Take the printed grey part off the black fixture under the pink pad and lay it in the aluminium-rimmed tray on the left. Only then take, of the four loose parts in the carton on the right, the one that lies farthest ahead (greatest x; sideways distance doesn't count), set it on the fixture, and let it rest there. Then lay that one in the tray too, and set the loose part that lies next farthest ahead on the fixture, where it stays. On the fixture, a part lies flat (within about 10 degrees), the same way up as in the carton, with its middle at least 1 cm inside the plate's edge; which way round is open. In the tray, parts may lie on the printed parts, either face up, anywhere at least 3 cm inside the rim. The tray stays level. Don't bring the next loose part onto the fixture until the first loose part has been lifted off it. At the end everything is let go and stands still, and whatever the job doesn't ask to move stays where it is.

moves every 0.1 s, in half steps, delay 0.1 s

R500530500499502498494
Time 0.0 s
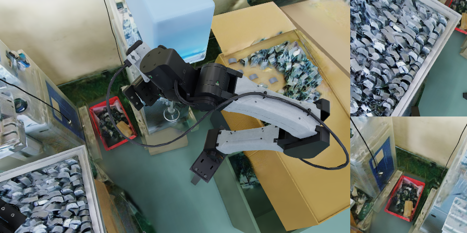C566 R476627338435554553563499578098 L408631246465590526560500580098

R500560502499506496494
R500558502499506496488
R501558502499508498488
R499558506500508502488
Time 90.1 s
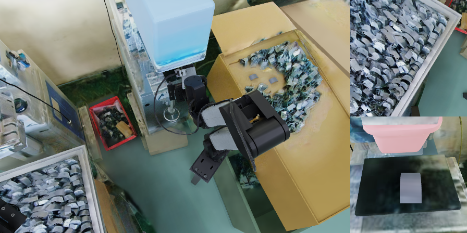C566 R510690375472545585595500531098 L408631246465590526560500580098

done
